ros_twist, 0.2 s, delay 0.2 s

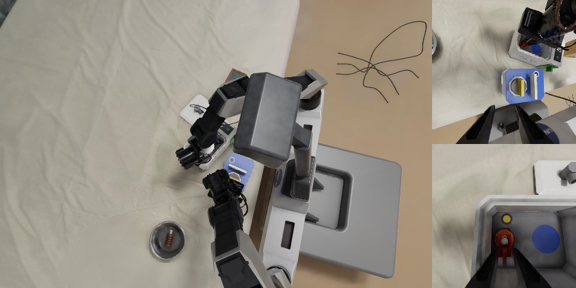R 325 -24 74, 14 -7 -99, -42 -91 0, 19. L 182 115 189, -1 -26 -97, -17 -95 25, 29. Camera 207 206 1051, 7 -28 -96, -97 -26 0

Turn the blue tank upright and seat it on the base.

right_twist: {linear: {x: 0.025, y: -0.053, z: 0.199}, angular: {x: 0.61, y: -0.06, z: 0.29}}
right_gripper: {position: 0.035}
left_twist: {linear: {x: 0.000, y: 0.000, z: 0.000}, angular: {x: 0.00, y: 0.00, z: 0.00}}
left_gripper: {position: 0.028}
